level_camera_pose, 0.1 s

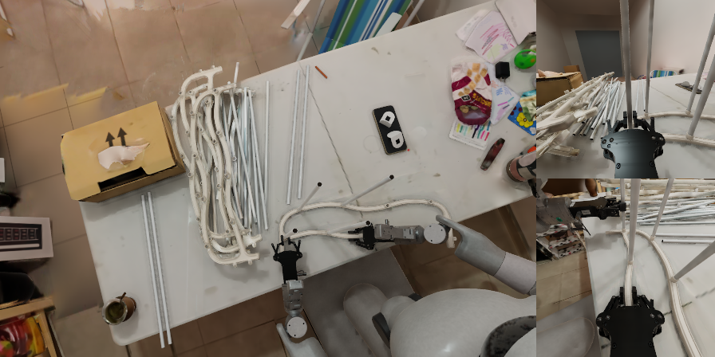R 284 1216 40, -85 53 -1, -1 1 100, 19. L 55 1139 30, -12 -1 99, 99 0 12, 13. Camera 1231, 0 98 19, 100 0 0
R571804260415553499499501600019 L514785257488499599599500512013

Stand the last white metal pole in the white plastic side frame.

R571804260415553499499500600040 L514786257488500599599500512030
